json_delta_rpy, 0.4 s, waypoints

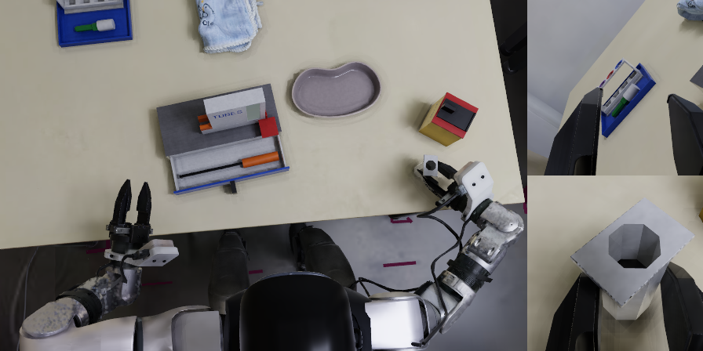R 238 -295 35, 72 52 -45, 59 -81 0, 26. L 228 239 136, 98 -19 8, -4 -57 -82, 33. Camera 114 31 921, 15 -1 -99, -7 -100 0

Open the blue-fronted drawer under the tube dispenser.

{"right": {"position": {"x": 0.8, "y": 0.1, "z": -3.9}, "rotation": {"roll": 0.2, "pitch": -0.3, "yaw": 0.4}, "grip": 0.00}, "left": {"position": {"x": -0.1, "y": -0.1, "z": -0.1}, "rotation": {"roll": -0.1, "pitch": 0.0, "yaw": 0.0}, "grip": 0.41}}
